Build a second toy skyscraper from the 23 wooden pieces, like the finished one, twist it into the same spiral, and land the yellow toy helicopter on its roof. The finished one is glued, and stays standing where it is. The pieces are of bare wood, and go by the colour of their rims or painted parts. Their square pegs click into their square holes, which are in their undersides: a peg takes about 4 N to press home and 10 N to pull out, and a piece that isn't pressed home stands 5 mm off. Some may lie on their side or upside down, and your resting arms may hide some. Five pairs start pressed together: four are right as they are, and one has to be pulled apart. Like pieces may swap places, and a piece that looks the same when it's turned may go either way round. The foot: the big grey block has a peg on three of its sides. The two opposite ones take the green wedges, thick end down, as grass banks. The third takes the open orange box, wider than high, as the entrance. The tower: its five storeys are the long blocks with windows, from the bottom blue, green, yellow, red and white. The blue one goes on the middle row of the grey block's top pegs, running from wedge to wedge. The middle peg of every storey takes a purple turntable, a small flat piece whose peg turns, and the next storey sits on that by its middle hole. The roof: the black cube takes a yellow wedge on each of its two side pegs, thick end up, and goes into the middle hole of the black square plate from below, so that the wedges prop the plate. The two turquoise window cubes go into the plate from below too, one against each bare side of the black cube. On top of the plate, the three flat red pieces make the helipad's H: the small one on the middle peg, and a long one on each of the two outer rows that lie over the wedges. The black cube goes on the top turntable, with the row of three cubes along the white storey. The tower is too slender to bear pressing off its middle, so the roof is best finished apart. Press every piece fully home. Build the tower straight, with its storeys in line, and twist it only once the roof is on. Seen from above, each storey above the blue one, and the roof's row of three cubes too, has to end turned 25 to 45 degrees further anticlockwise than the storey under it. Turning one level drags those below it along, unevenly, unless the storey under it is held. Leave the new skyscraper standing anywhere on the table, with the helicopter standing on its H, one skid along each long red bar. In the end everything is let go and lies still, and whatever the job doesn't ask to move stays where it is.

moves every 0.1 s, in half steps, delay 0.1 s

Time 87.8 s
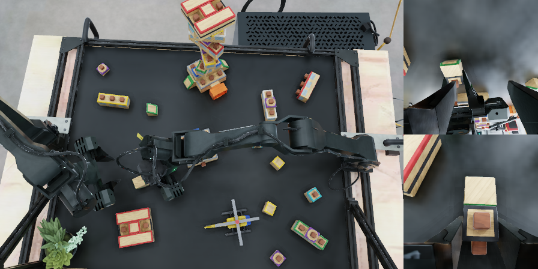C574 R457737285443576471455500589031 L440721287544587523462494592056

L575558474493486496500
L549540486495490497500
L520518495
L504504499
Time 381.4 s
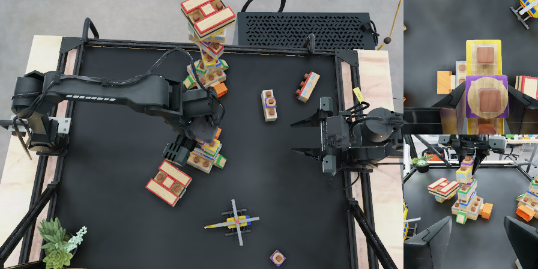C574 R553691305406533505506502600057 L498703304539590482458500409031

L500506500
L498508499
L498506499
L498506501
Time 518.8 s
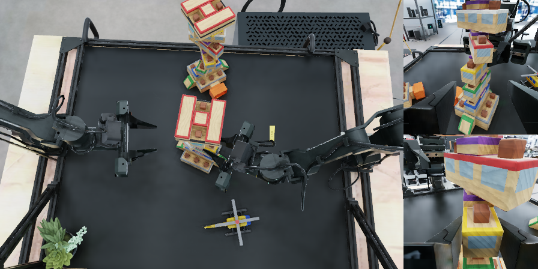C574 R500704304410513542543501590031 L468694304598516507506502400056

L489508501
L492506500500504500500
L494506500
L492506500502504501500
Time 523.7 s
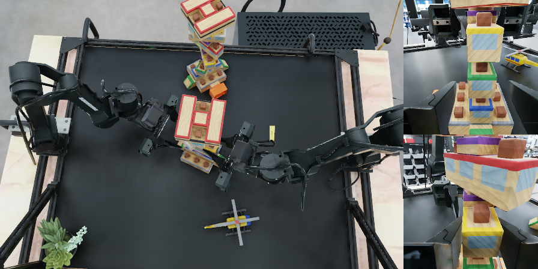C574 R500704304410513542543501590031 L487715310590513458458500409056

L512502495
L512502495
L512500495
L510500494
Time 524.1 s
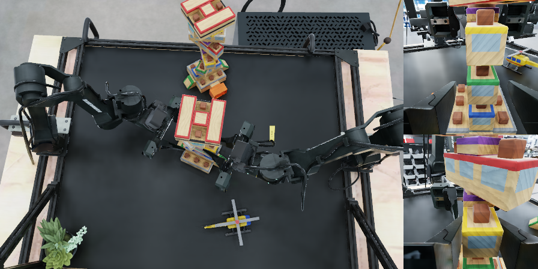C574 R500704304410513542543501590031 L489715309590513458458500409056

L509502496
L509500496
L509498496
L509500496
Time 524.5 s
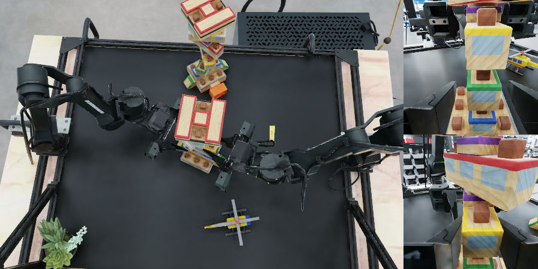C574 R500704304410513542543501590031 L491716308590513458458500409056

L510502494
L509502496
L509500496
L510500494
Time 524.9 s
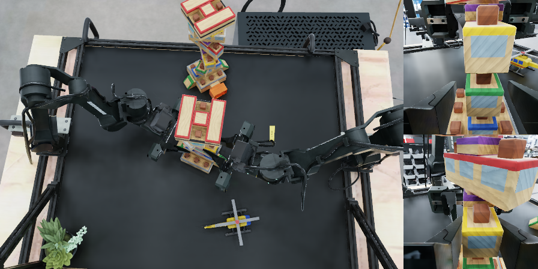C574 R500704304410513542543501590031 L492716307590514458458500409056

L505502497
hold
hold
hold
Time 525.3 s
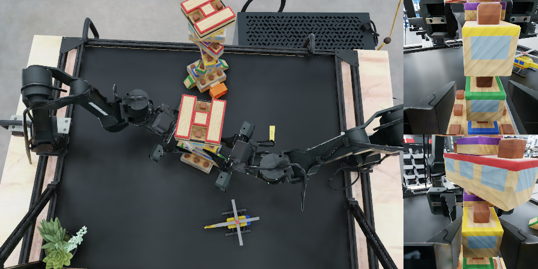C574 R500704304410513542543501590031 L493716306590514458458500409056

hold
L502498501500502500460
L502500501500500500460
L502498501500500500460
L500500500500500500469
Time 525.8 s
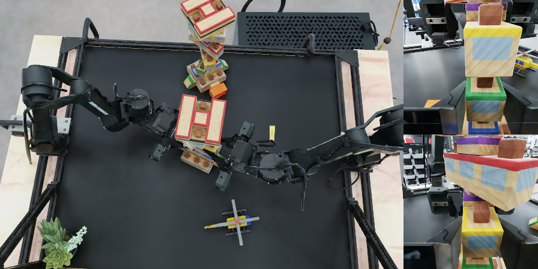C574 R500704304410513542543501590031 L494716307590514458458500409031

L500500500500500500469
L500500500500500500469
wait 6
R500500500500492500490
R499498502500482500490
R501500504502472501490
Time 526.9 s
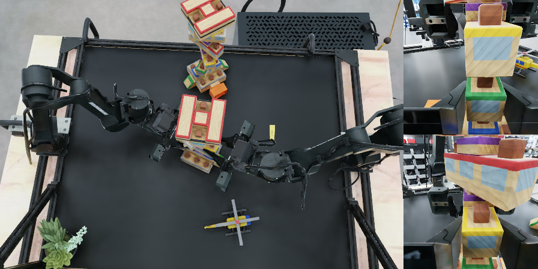C574 R500704304409514540540501592031 L494716307590514458458500409031

R501498504504466501490
R501498504504462501490
R501498504502462499490
R501498504502462501490
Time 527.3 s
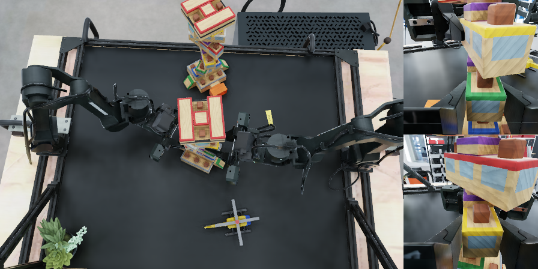C574 R500704305402514517517501598031 L494716307590514458458500409031

R499500502502462501490
R501502504502466499490
R499500504502470499490
R500500500502478501490
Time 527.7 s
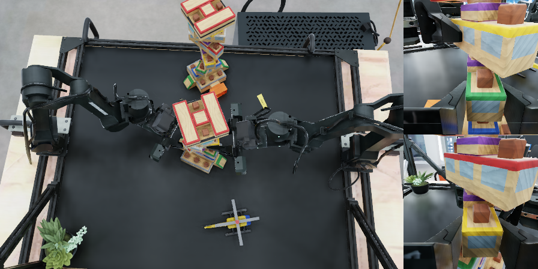C574 R500704306401514492492501600031 L494716307590514458458500409031

R499500502502486501490
R500500500500494500490
hold
hold
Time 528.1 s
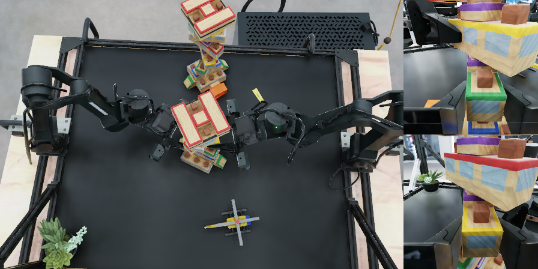C574 R500704306402514484484501599031 L494716307590514458458500409031

hold
hold
R498500501500500500527
R500500500500500500527
R500500500502500501524
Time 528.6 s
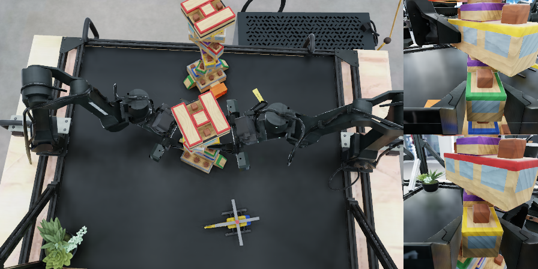C574 R500704306402514484484501599043 L494716307590514458458500409031

R500502500500500500506
hold
hold
hold
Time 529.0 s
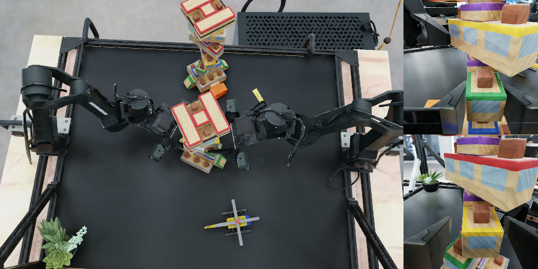C574 R500704306402514484484501599057 L494716307590514458458500409031

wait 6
R508498502
R516498502
R520500503
R518500503
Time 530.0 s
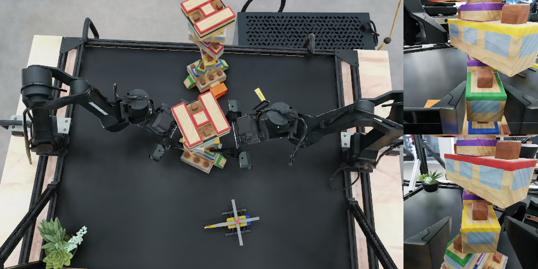C574 R502704306402514484484501599057 L494716307590514458458500409031

R516500502
R515498500
R512500501
R512500501
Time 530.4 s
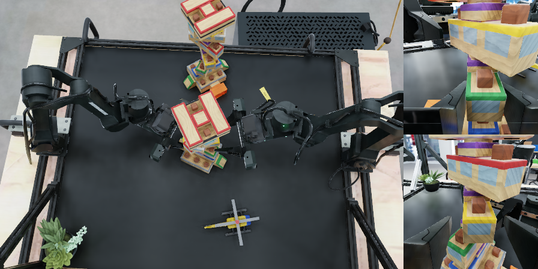C574 R504704307402513484484501599057 L494716307590514458458500409031

R512502501
R510498501
R510502501
R512500503
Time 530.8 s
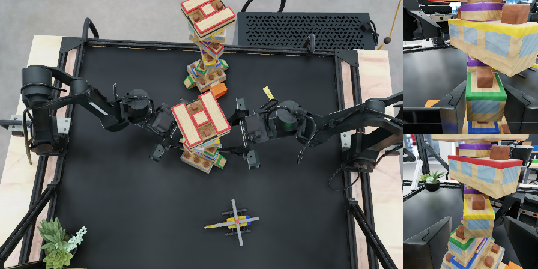C574 R506703307402513484484501599057 L494716307590514458458500409031

R512500501
R510502501
R511500499
R510500501
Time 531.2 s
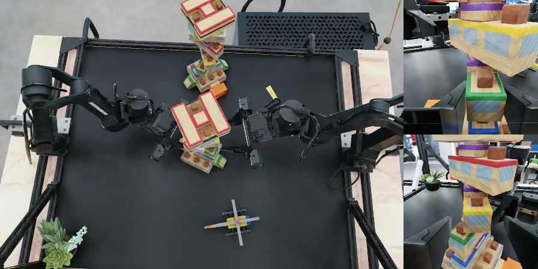C574 R508703307402513484484502599057 L494716307590514458458500409031

R512500501
R508500500
hold
hold
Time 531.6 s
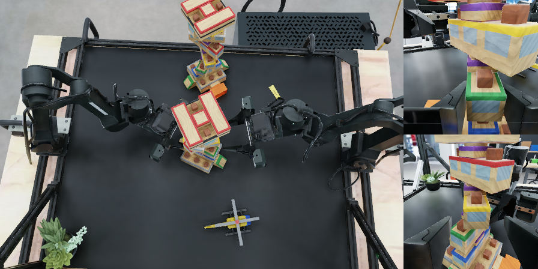C574 R510703308402513484484502599057 L494716307590514458458500409031

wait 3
R502494499501500498500
R507488498499502496500
R514482495499504496500
R518476494499506496500
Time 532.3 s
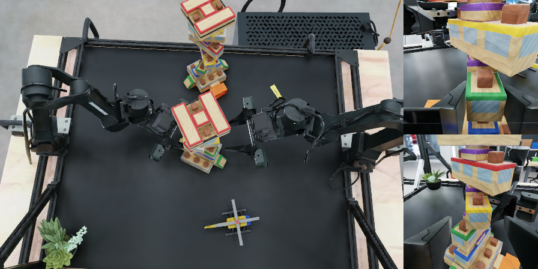C574 R511701307402515484485502599057 L494716307590514458458500409031

R524472496499506496500
R530474495498506493500
R537474493498508491500
R543472493500508492500
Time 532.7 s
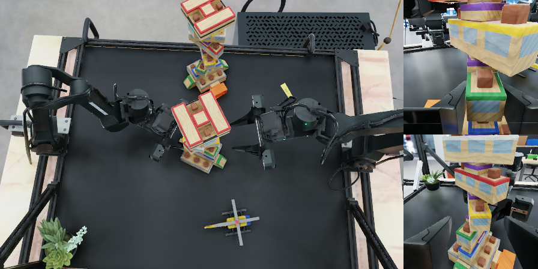C574 R516696306402518488489503599057 L494716307590514458458500409031

R549474494500508492500
R555478494498508491500
R559484495498508491500
R563490496500510492500
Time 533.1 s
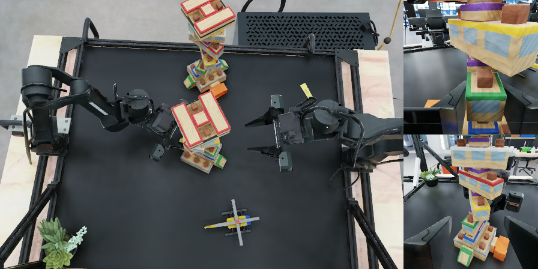C574 R527691305403524494494503600057 L494716307590514458458500409031

R565494496502508492500
R566500499500508492500
R564502502500508492500
R560508501500508492500
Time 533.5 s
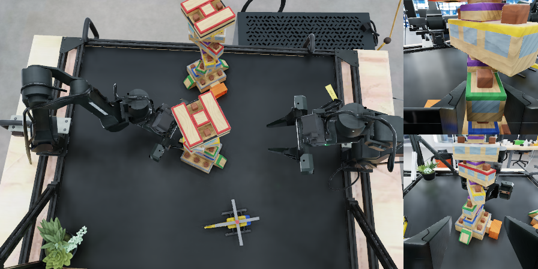C574 R540690304405530499500503600057 L494716307590514458458500409031

R553508503502508494500
R547512502501506496500
R537510501501504496500
R526510503
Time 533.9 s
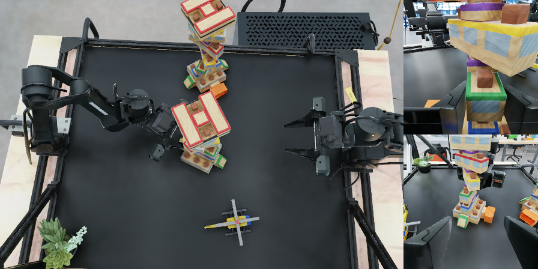C574 R550691304405532504504501600057 L494716307590514458458500409031

R516504502
R508500502
hold
hold
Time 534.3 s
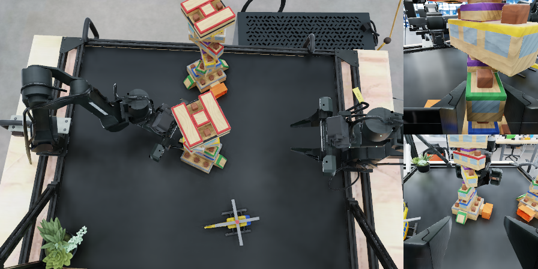C574 R553691305406533505505502600057 L494716307590514458458500409031

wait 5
L500500500500492500490
L501500498500484500490
L497502495498472499490
L497500495498464499490
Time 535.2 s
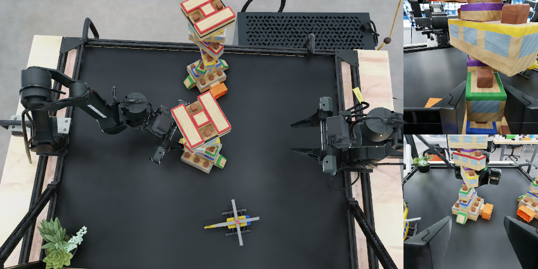C574 R553691305406533505505502600057 L494716306593514465465500406031

L498500493498460499490
L499500498498460501490
L499500496498462501490
L499502496498462501490
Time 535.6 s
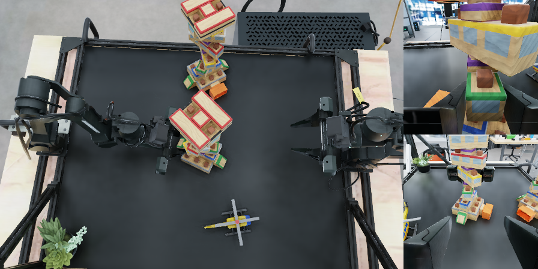C574 R553691305406533505505502600057 L493716305599514491491500400031

L499502498498466499490
L499500498500470500490
L499500498500478500490
L501500498500484500490
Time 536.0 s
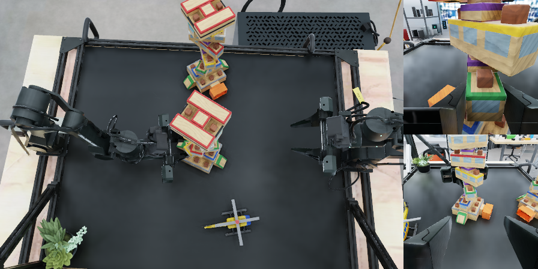C574 R553691305406533505505502600057 L493716305598514513513501401031

L501500498500494500490
hold
hold
hold
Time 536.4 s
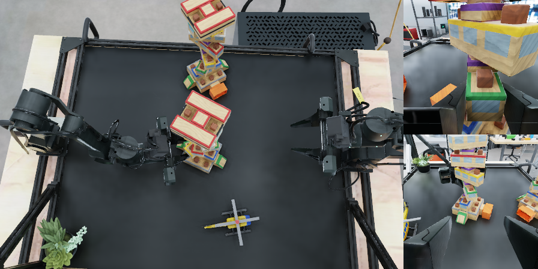C574 R553691305406533505505502600057 L493716304597514518518501402031

L500500500500500500526
L499502502500500500526
L500500500500500500523
L498502499500500500506
L499500502
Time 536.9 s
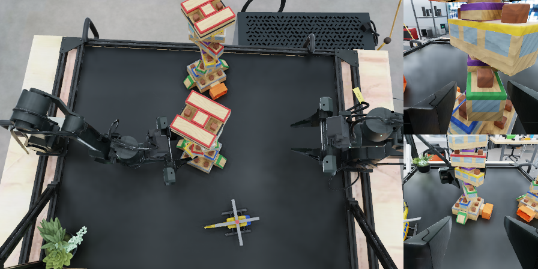C574 R553691305406533505505502600057 L493716305597514518518501402055

hold
hold
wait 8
L492498498
L485498496
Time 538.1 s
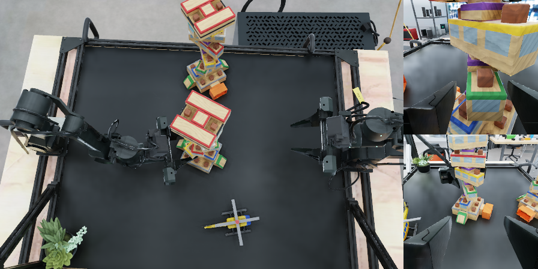C574 R553691305406533505505502600057 L493716304598513518518500402056

L480500497
L482500497
L484500498
L486500498
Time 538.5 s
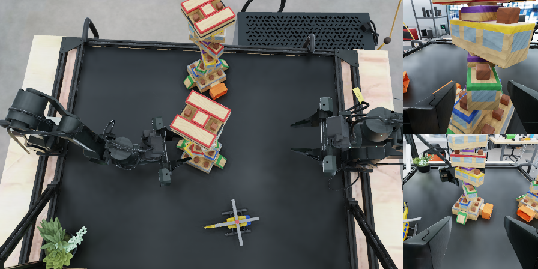C574 R553691305406533505505502600057 L490716304598513518518501402056

L488498497
L488500499
L488500499
L490498499
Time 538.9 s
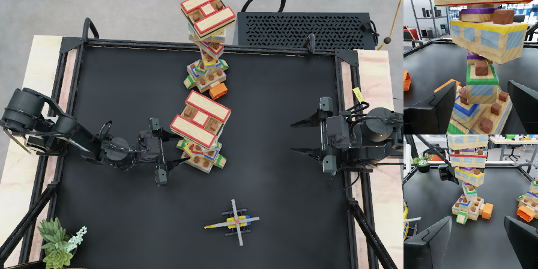C574 R553691305406533505505502600057 L488715303598513518518501402056

L490498499
L488498497
L488502497
L488502499
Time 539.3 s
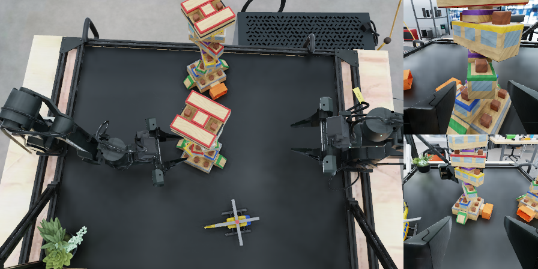C574 R553691305406533505505502600057 L486715303598513518518501402056

L490500499
L490500499
L488498497
L492500498
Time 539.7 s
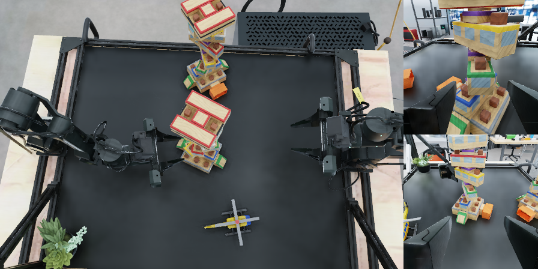C574 R553691305406533505505502600057 L484715303598513518518501402056

hold
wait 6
L500500500
L500496500499500502500
L500488500499502502500
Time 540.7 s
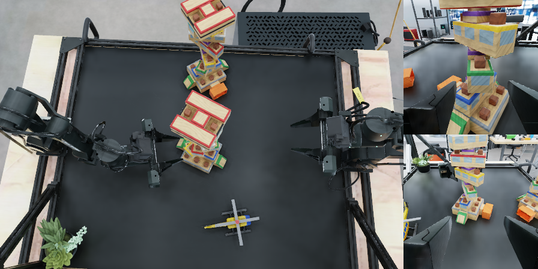C574 R553691305406533505505502600057 L483715302598513518518501402056

L499482504
L499478504501504504500
L497474503501504504500
L497470505501506504500
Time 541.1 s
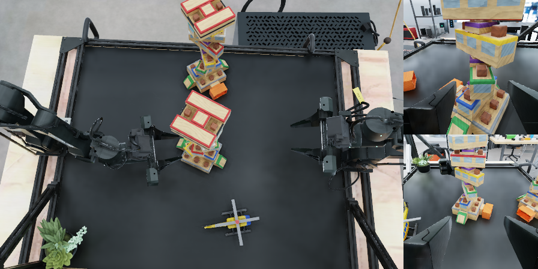C574 R553691305406533505505502600057 L483711303597516516516501401056

L490468506501506504500
L488462507500506506500
L482462506500506506500
L478460507500506506500
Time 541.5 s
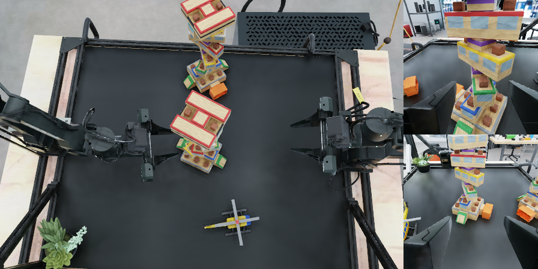C574 R553691305406533505505502600057 L481704304597519513513502401056

L471462507500508506500
L464464509500508506500
L458468510500506506500
L454468509500506506500
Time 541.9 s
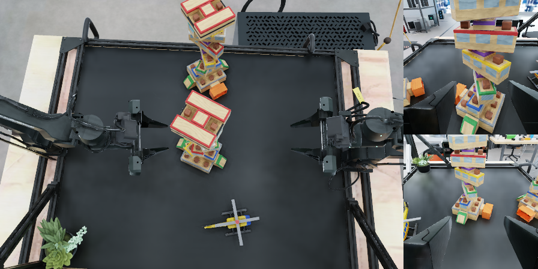C574 R553691305406533505505502600057 L474697306597524508508502400056

L449472507500508506500
L446478509500508506500
L443486506500508508500
L443486504498506506500
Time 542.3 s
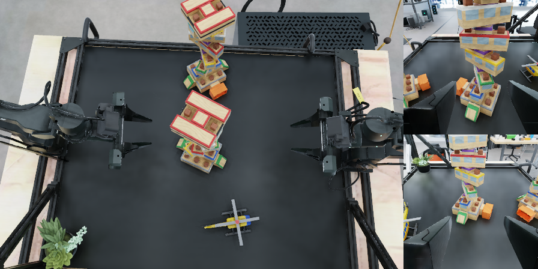C574 R553691305406533505505502600057 L464692308596528503503502400056

L443492504498506506500
L445496504498506506500
L446498500498506506500
L451500500499504504500
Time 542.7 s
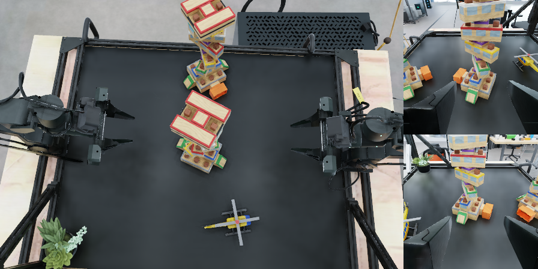C574 R553691305406533505505502600057 L453691309595532499499501400056

L457502499499504504500
L463506499
L470504496499504502500
L478504498
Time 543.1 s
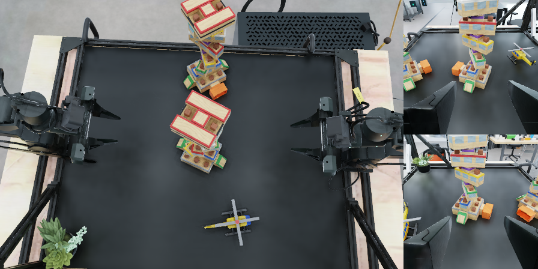C574 R553691305406533505505502600057 L444690308594533496496500400056

L487502501
L494500498
hold
hold
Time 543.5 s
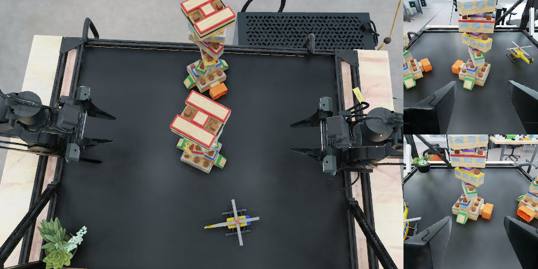C574 R553691305406533505505502600057 L442691308594533496495500400056

hold
hold
R496500499
R489500495
R478498490499498498500
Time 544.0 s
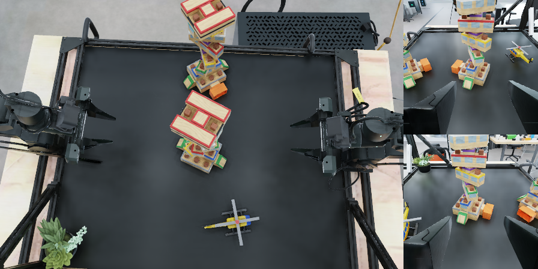C574 R553691304406532504505501600057 L442691308594533495495500400056

R467500485499496496500
R458502479499496498500
R450506470499494498500
R444512461499492496500
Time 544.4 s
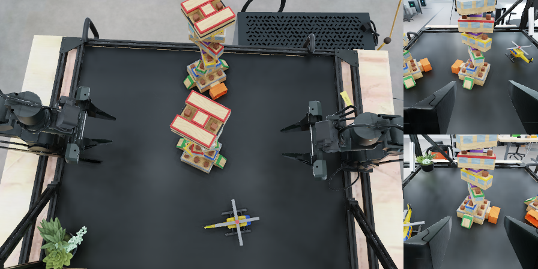C574 R546692301406535502502502600057 L442691308594533496495500400056

R440516451499492496500
R439526441497492495500
R441532433499492498500
R447540426499492496500
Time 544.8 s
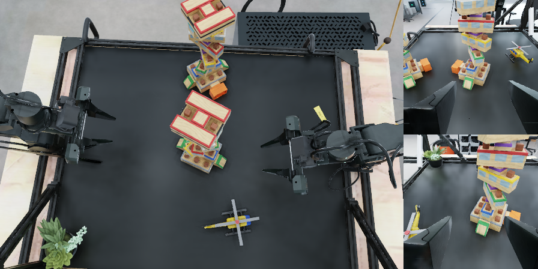C574 R534697290408539496496502600057 L442691308594533496495500400056

R454544422501492498500
R461552418501490498500
R472556416501490498500
R481558421499492498500
